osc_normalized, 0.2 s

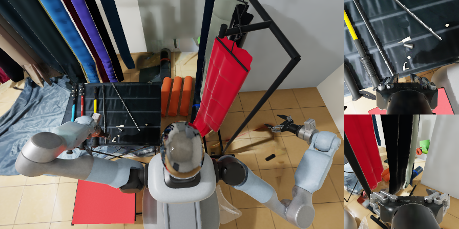R 306 -568 220, 70 39 -60, 49 -87 0, 104. L 310 443 99, 13 -4 -99, -34 -94 0, 33. Camera -133 29 1232, 46 -1 -89, -7 -100 -2

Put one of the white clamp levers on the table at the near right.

[0.000, 0.000, 0.000, 0.000, 0.000, 0.000, -1.00, 0.024, -0.009, -0.057, 0.004, -0.002, 0.025, 0.52]
